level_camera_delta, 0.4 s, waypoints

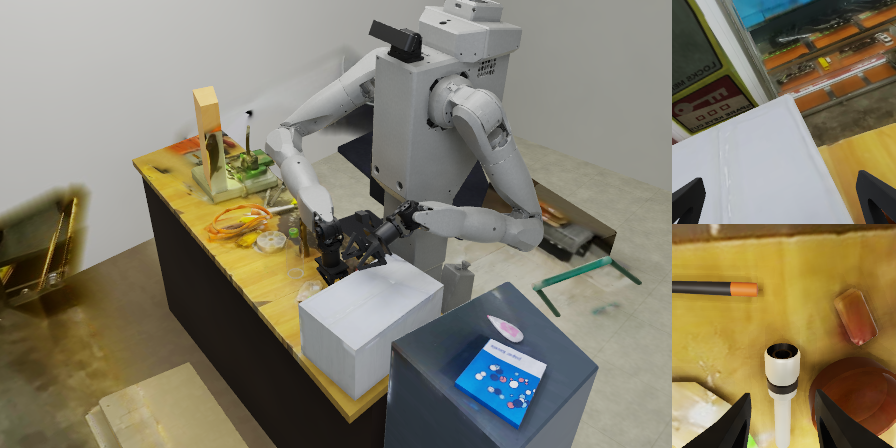R -6 1249 1482, 9 100 -5, 50 -8 -86, 39. L 47 1030 1327, -77 39 -51, -41 31 86, 89. Camera 1300, 0 56 83, 100 0 0

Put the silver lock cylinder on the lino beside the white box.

R510534504501498499502 L500500500
